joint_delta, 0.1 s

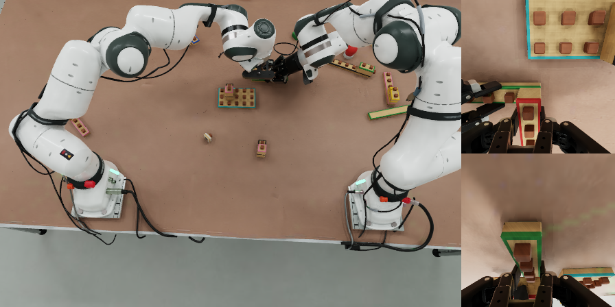R joints 20 36 10 -117 86 144 41, 486 -124 18, -3 72 -70, -100 -2 2, 32. L joints -31 58 -33 -74 52 126 100, 502 -67 43, 26 2 -97, -2 100 1, 32. Camera -307 -3 1138, 36 2 -93, 5 -100 -1

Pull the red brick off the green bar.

R507538496518500512493469 L505490487508489481514468
